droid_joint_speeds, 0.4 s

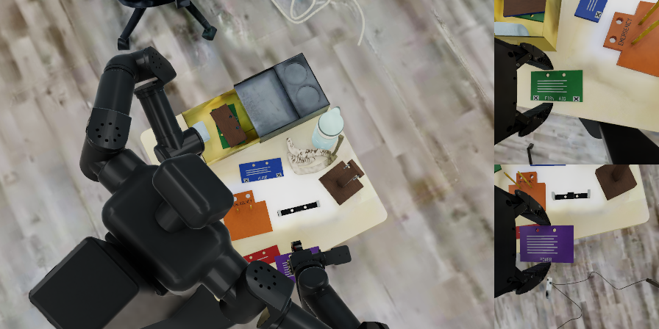R joints -55 -77 117 -131 -132 -17 -52, 168 -283 89, 1 -1 -100, -54 -84 0, 92. L joints -64 37 -134 -121 47 60 18, 118 190 4, 0 0 -100, -97 23 0, 84. Camera 9 -213 1981, 14 14 -98, 69 -72 0

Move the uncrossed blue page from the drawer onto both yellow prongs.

[0.11, 0.44, -0.01, -0.06, 0.03, -0.44, -0.25, 0.24, -0.23, 0.14, 0.04, -0.34, 0.16, 0.17, 0.02, 0.19]
